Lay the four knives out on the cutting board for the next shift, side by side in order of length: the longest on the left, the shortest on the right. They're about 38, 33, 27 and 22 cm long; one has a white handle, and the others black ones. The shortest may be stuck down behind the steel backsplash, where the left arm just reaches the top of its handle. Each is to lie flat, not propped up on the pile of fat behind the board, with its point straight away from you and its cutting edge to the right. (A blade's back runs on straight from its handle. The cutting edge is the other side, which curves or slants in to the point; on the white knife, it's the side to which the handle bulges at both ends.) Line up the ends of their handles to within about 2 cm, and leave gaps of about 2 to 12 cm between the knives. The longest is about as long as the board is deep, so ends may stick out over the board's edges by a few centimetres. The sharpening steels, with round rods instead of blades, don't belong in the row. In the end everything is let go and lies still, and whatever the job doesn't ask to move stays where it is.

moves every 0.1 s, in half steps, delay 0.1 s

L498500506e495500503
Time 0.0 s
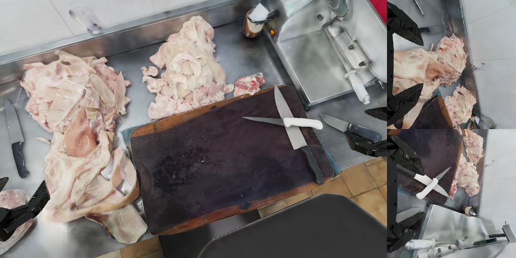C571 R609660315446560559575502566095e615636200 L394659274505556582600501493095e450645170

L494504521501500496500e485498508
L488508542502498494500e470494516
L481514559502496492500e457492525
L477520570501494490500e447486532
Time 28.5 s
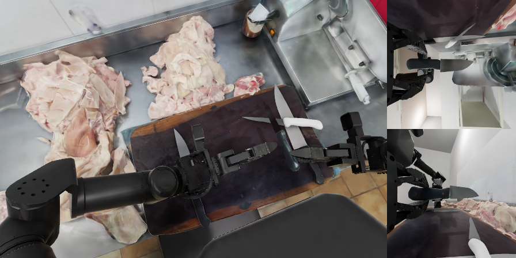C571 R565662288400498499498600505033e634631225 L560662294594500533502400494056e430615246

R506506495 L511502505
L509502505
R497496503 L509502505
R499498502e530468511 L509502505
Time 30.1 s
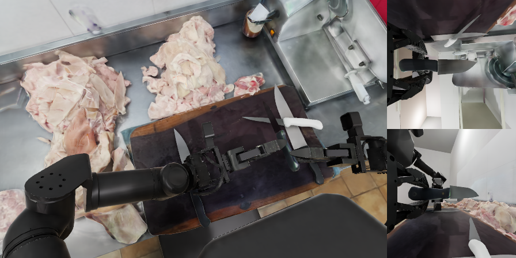C571 R565662288400498499498600504033e643622228 L567662296594500533502400494056e435617249

R503504497 L503502503
L501502502500502500460
L499502502500500500460
L499500502500500500460e498506493
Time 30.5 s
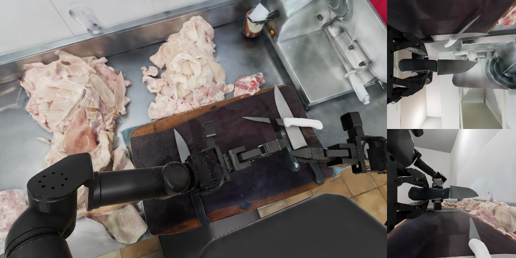C571 R565662288400499499499600504033e644620229 L567662296594500533502400494033e436618250

L499502502500500500469
L499502502500500500469
L499500502500500500469
R498498499502500501526
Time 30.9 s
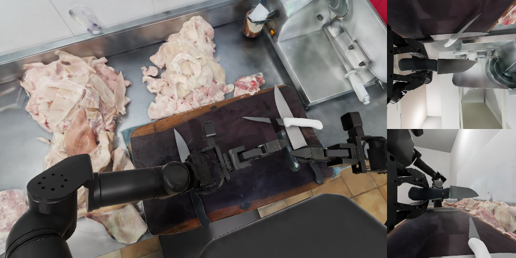C571 R565662288400499499499600504033e644620229 L568662296594500533502400494033e436618249

R498498499500500500526
R498498499500498500523
R502506501501500498510
R501504502
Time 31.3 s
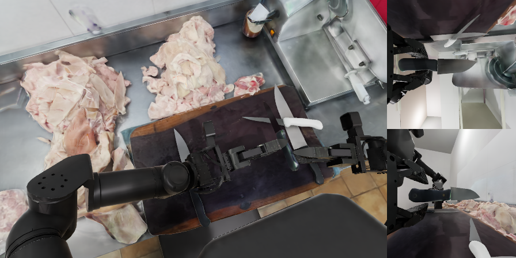C571 R565662288400498498498600504057e644620229 L567663297594500533502400495033e436618249

hold
hold
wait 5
L493500496
L483500493
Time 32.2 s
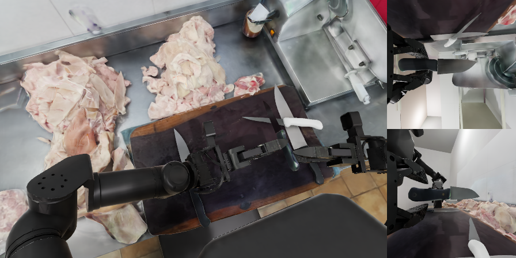C571 R565662288400499499499600505057e644620229 L567662297594500533502400494033e435618249

L470500487
L461500484
L465500484497500510490
L473500484495500517490
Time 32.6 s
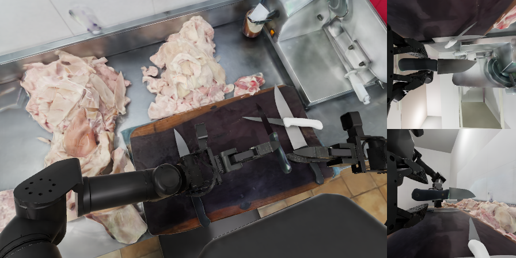C571 R565662288400499499499600505057e644620229 L561663294594502533504400495033e431616246

L485496481491500524490
L489504480489500532490
L493502475488502534490e476468495
L491504474488502534490e482474497
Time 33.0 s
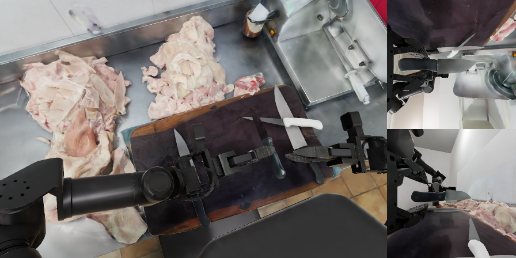C571 R565662288400499499499600505057e644620229 L557666290591527532528404504033e425609245

L491502474488500534490
L493504475490500535490
L493506475490502535490
L495508476488502534490
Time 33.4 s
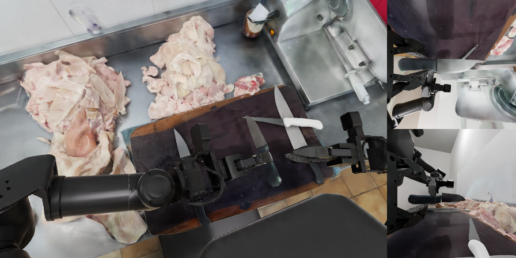C571 R565662288400499499499600505057e644620229 L555669286581550529549414512033e424604247

L497508476488502534490
L497508476488502534490e525490528
L497510476490502535490e531494530
L498512477489502532490
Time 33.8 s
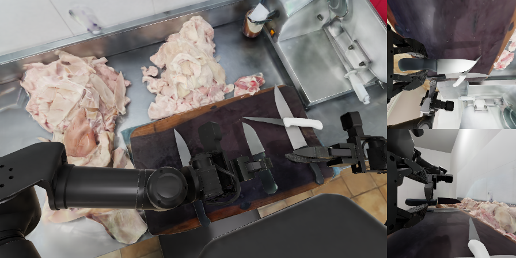C571 R565662288400499499499600505057e644620229 L552673281565573523570431519033e428600253

L497514474488502534490
L495514482490502535490
L497516482490502535490
L494518484489500536490e562512531
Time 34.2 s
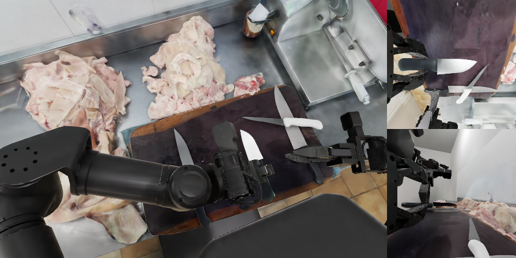C571 R565662288400499499499600505057e644620229 L550677276544588515585453524033e438598260

L496516486487500536490e564522525
L502516486487500532490
L502520492490500526490
L501524496493500523490e549522510
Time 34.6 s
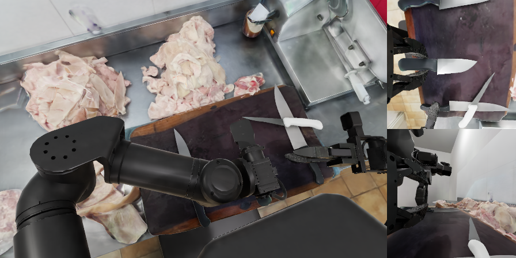C571 R565662288400499499499600505057e644620229 L548681273521598507594478526033e450601265

L498534499496500513490e526536497
L506542495
L501540496
L499536496
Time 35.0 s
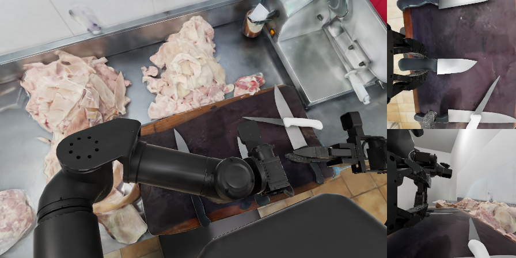C571 R565662288400499499499600505057e644620229 L548687273513599504595486527033e456605266

L501522498
L499514498e498518491
L501506498500500500514e498514493
L501504498500498500514
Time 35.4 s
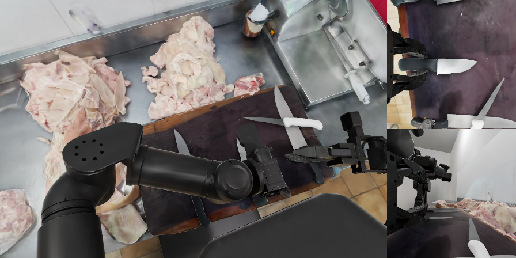C571 R565662288400499499499600505057e644620229 L548691273513599505595486526033e456607265

L500500500500500500513
L501500498500500500506
hold
hold
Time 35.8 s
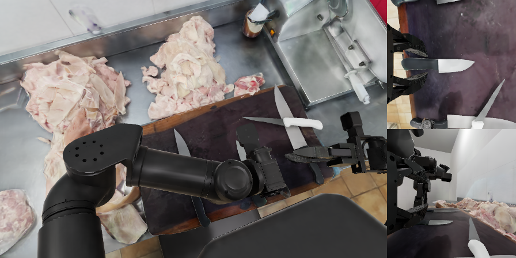C571 R565662288400499499499600505057e644620229 L548691273513599505595486527045e456608265

hold
hold
L497482497500500500511
L495462496500500500511
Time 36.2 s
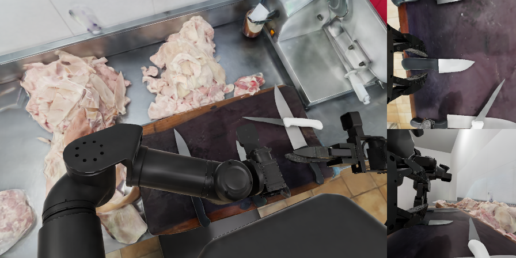C571 R565662288400499499499600505057e644620229 L548690272513599504595487527047e456607265

L494448500500500500509
L493446502
L497468503
L499488504
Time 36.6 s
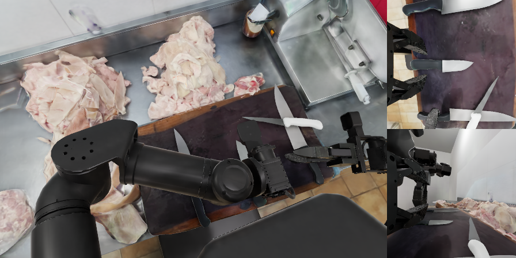C571 R565662288400499499499600505057e644620229 L547682272513599504595487527056e454605265

hold
hold
R500500500525500501500
R500500500548500501500
R498496493570500504500
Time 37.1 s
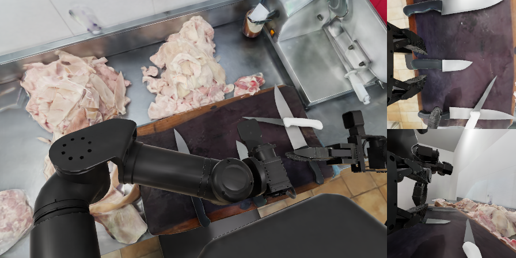C571 R565662289400499499499599517057e644620227 L547681272513599504595486527056e454604266

R498498493587500502500
R496496491591502503500
R497496495593502504500
R497498495576502505500
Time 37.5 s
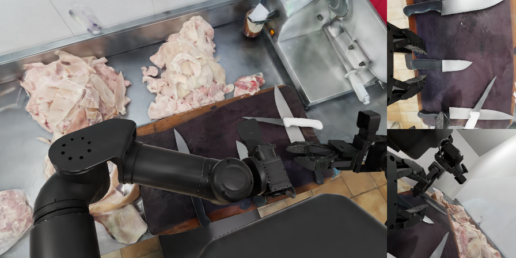C571 R565662288400500498498569572057e639623216 L547681272513599504595487527056e454604266

R496498499559502505500
R498500501532502503500
R498498501510500503500
hold
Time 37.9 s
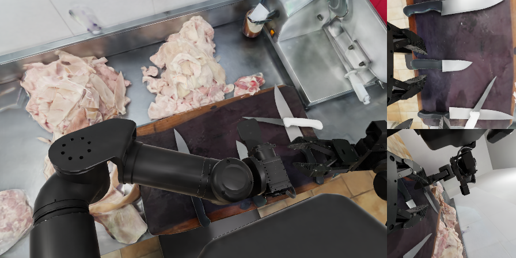C571 R565662288400498499498540592057e633628211 L547681272513599504595487527056e454604266

hold
hold
R496504499499496496500e505498506
R494520500501490484500e513494518
R491540502502480465500e525490536
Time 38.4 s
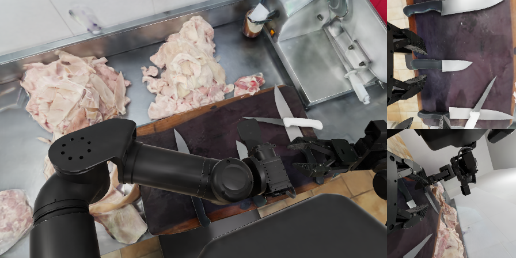C571 R565663288400501497497540591057e633628212 L547681272513599504595487527056e454604266

R498556508504474449500e534484556
R515564521510470438500e540478570
R537568538516472430500e543470581
R561560563524476424500e542462585
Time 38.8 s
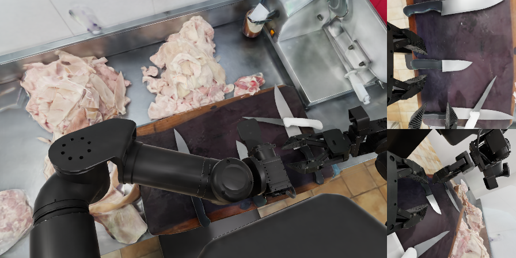C571 R567677290410539481497539592057e639624222 L547681272513599504595487527056e454604266

R580544584529480423500e537456586
R590520605534486427500e532452582
R587494615538492434500e527452572
R575474607537494446500e520456560
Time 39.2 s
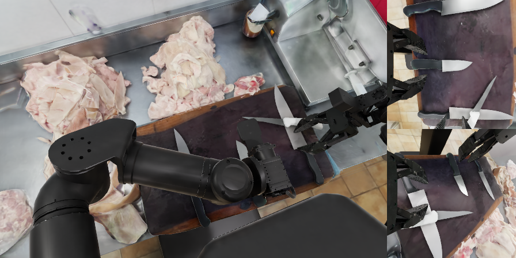C571 R584686308446583486503519598057e646616238 L547681272513599504595487527056e454604266

R556468587530496461500e514464546
R532476555519498476500e508476529
R510488522507498490500e502490513
R501496504
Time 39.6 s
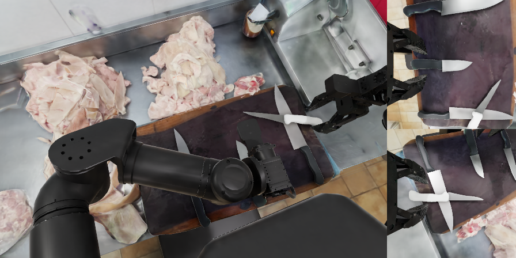C571 R594681323468595501504500600057e649610246 L547681272513599504595487527056e454604266

hold
hold
hold
R499502502500500500493
R498506506500502500493
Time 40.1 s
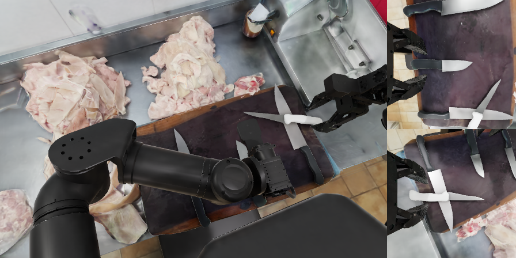C571 R594681323469595501504500600057e649610246 L547681272513599504595487527056e454604266

R499514512500504500495
R500518515500506500500
R499522510
R498522508
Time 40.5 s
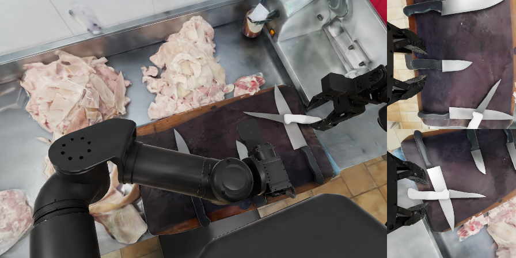C571 R594684325469595502506500600052e648611248 L547681272513599504595487527056e454604266

R499524504
R499526502
R498526499
R498524499
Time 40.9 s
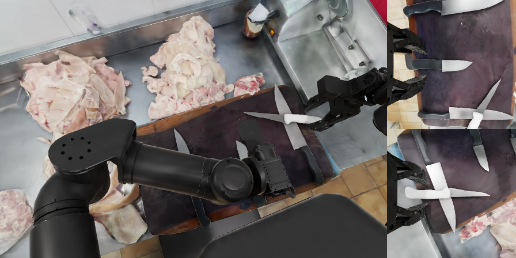C571 R594690326469595502507500600052e647612249 L547681272513599504595487527056e454604266

R498516499
R500510500
R500504500502500501460
R500502500502502501460
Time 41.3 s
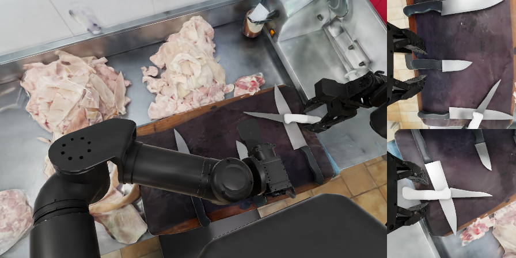C571 R594692326469595502507500600044e647613249 L547681272513599504595487527056e454604266

R498500499499502502460
R498500499499500502471
R498502499500500500471
R498502499500500500471
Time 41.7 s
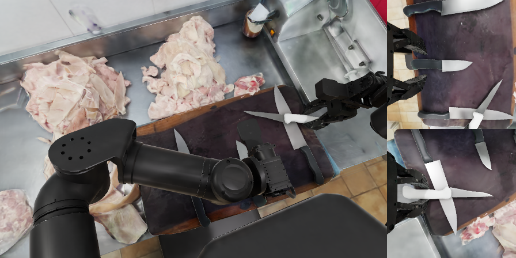C571 R594692326469595503507500600030e647613248 L547681272513599504595487527056e454604266

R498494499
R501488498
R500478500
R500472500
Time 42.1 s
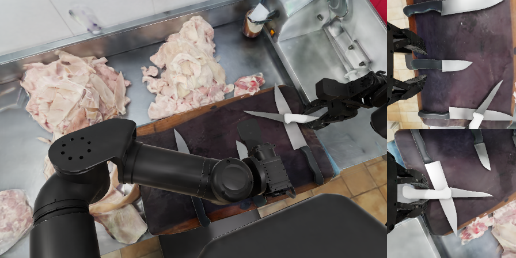C571 R594690326469595502507500600030e647613248 L547681272513599504595487527056e454604266

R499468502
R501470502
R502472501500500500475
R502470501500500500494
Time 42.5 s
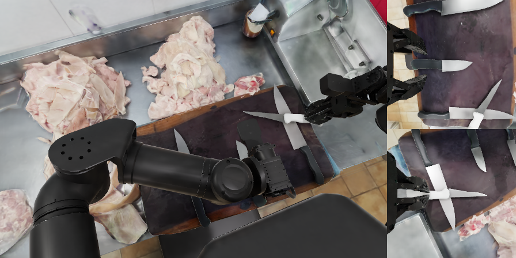C571 R594685326468595502507500600003e648611248 L547681272513599504595487527056e454604266

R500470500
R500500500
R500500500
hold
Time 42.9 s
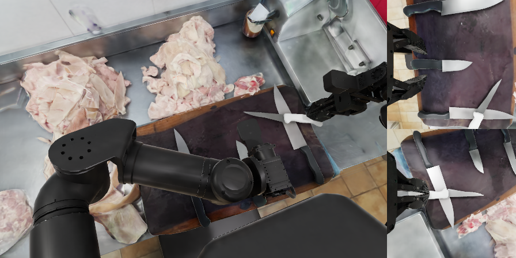C571 R594682326468595503507500600000e648611248 L547681272513599504595487527056e454604266

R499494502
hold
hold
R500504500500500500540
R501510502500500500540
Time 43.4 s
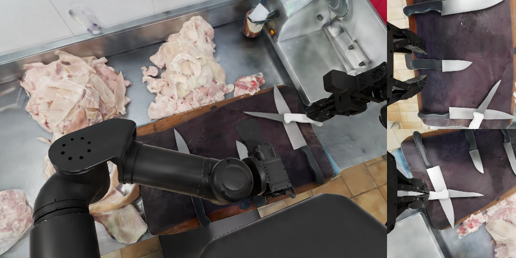C571 R594682325468595502507500600006e648611248 L547681272513599504595487527056e454604266

R501510502500500500540
R499504502500500500525
R499506502500500500514
R501514504500498500506
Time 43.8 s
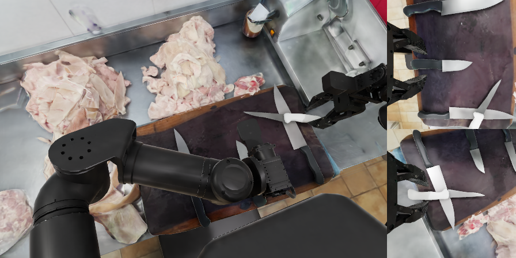C571 R594683326469595502507500600047e648611248 L547681272513599504595487527056e454604266

R501516504
R501512502
R499510502
R499510502
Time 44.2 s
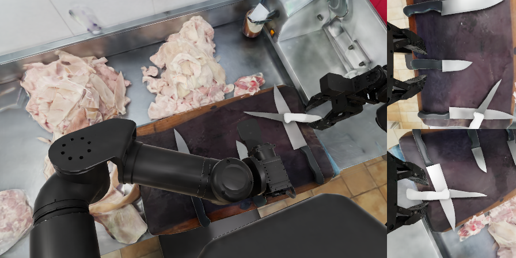C571 R594686326468595502506500600050e648611249 L547681272513599504595487527056e454604266

R499510504
R501510504
R501510504
R499508502
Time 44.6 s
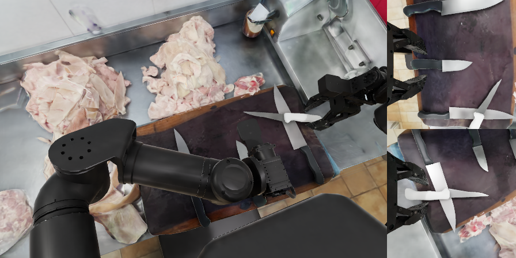C571 R594688326468595502506500600050e647612249 L547681272513599504595487527056e454604266

R499506502
R501506502
R501508502
R501508502
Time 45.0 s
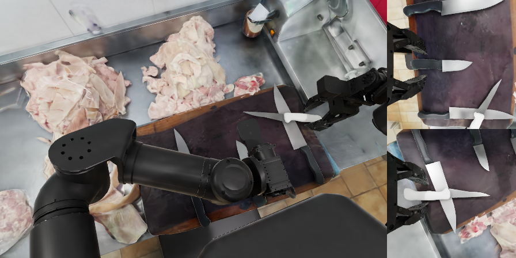C571 R594689326468595502506500600050e647612249 L547681272513599504595487527056e454604266

R499508502
R499508504
R499506504
R501506502
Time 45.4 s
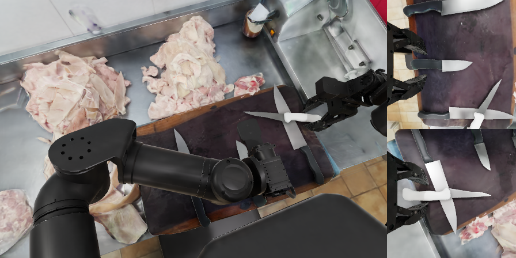C571 R594691326468595502506500600050e647613249 L547681272513599504595487527056e454604266

R501506502
R500508500
R499504502500498500460
R499500502500498500460
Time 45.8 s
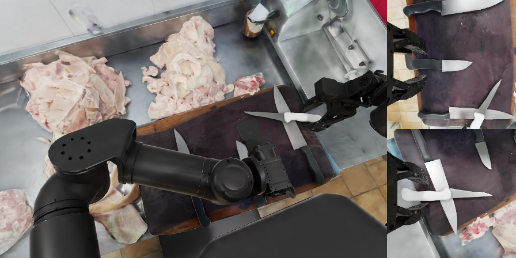C571 R594692326468595502506500600046e647613249 L547681272513599504595487527056e454604266

R501500502500500500460
R502500501500500500471
R502500501500500500471
R502500501500500500471
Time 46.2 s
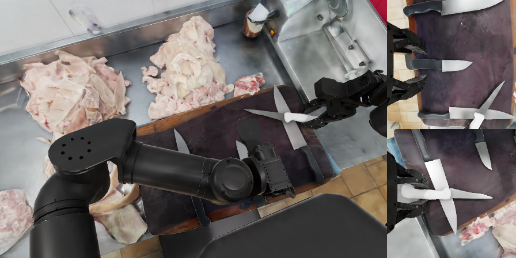C571 R594692327468595502506500600030e647613249 L547681272513599504595487527056e454604266

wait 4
R500492500
R500486500
R498478501
R498472501
R498470501
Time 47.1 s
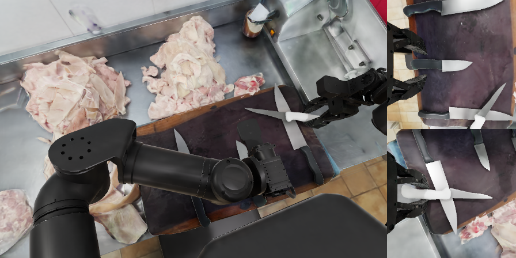C571 R594689327468595501506501600030e647612249 L547681272513599504595487527056e454604266

R499470502
R500470500
R499470502
R498470501
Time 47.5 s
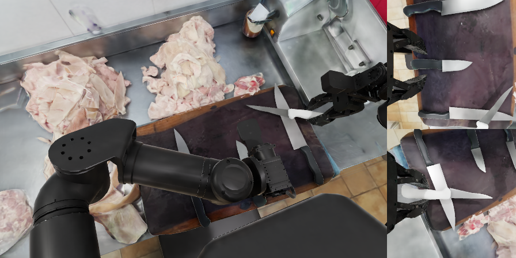C571 R594684327468595501506501600030e648611249 L547681272513599504595487527056e454604266

R499470502
R499470502
R499472502
R498476499
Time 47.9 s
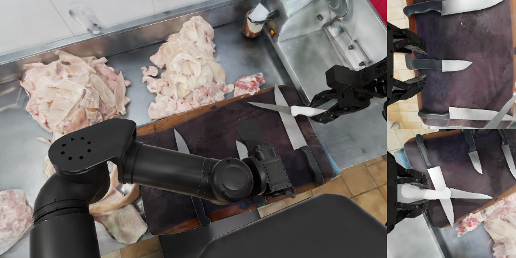C571 R594677327468595501506501600030e649609250 L547681272513599504595487527056e454604266

R498478499
R498488499494520500490
R499494502487542500490
R494496505481562501490
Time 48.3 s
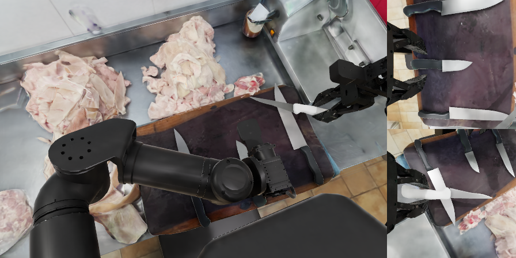C571 R595675326469595501517505598030e648609251 L547681272513599504595487527056e454604266

R492494506477576502490
R489490509481568501490
R488490513488548507490
R488492511495528503490
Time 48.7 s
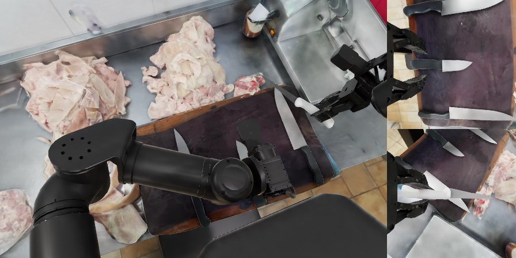C571 R595675326469595501560519578030e644612259 L547681272513599504595487527056e454604266

R494496507498512499490e519450520
R495496503499506496490e522444519
R505488506502506494490e518454516
R507484506502504494490
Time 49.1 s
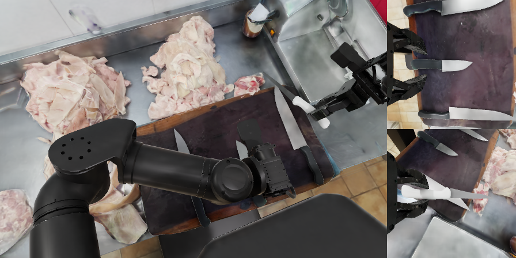C571 R593676326467595501565522572030e645609262 L547681272513599504595487527056e454604266

R507490506e501500498
R505496506e496516493
Re495522490
Re495522490
